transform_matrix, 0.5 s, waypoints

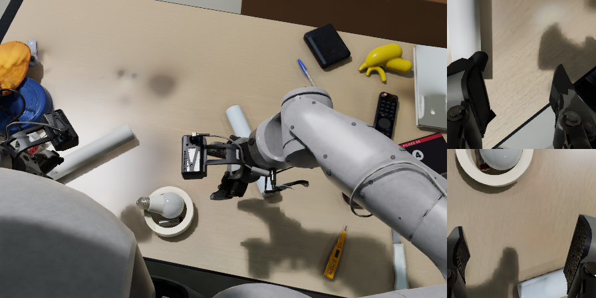R 284 -165 132, -11 54 -83, 98 19 0, 79. L 232 125 117, 27 -26 -93, -70 -71 0, 46. Camera 36 -204 846, 40 4 -92, 16 -99 3
right matrix: -0.157 0.982 -0.106 0.284 0.819 0.189 0.542 -0.165 0.553 -0.002 -0.833 0.132; gripper: 0.079
left matrix: 0.660 -0.701 0.271 0.232 -0.649 -0.713 -0.264 0.125 0.378 -0.001 -0.926 0.117; gripper: 0.046

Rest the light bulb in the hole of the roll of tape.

right matrix: -0.158 0.982 -0.105 0.295 0.819 0.190 0.541 -0.183 0.552 -0.001 -0.834 0.137; gripper: 0.085
left matrix: 0.660 -0.701 0.270 0.232 -0.649 -0.713 -0.265 0.125 0.378 -0.001 -0.926 0.117
